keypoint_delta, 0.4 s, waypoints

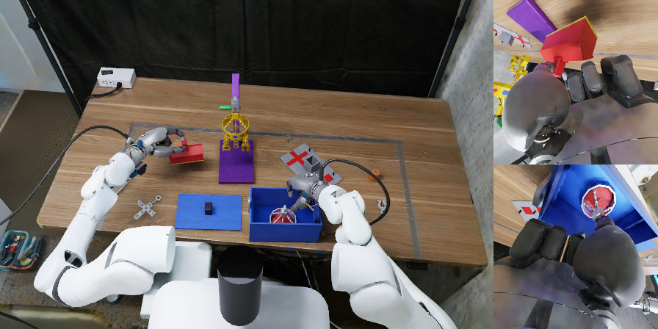R 153 1157 703, -34 94 0, -2 0 -100, 35, tips 9 -137 239, 13 -186 243, 17 -136 140, 37 -141 133, 51 -143 120. L -197 1137 913, 74 65 18, -21 -4 98, 17, tips -34 150 235, -33 174 236, -8 145 143, 13 145 141, 30 153 122. Camera 1292, 1 81 59, 100 -1 0

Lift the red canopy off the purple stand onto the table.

R501500500501501504501501495 L493544510502502487496500520i500500500
